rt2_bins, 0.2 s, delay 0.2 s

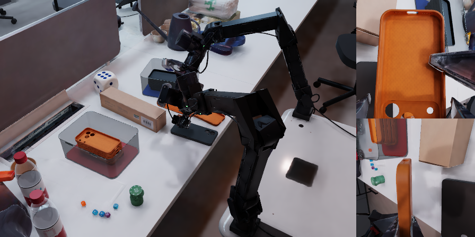R 395 20 164, 11 70 -70, 2 -71 -71, 10. L 347 53 150, 55 -58 -60, 4 -71 71, 87. Camera -120 866 853, 40 -66 -63, -85 -52 0

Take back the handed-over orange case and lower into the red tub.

0 128 128 128 128 128 128 255 128 128 129 128 128 128 77
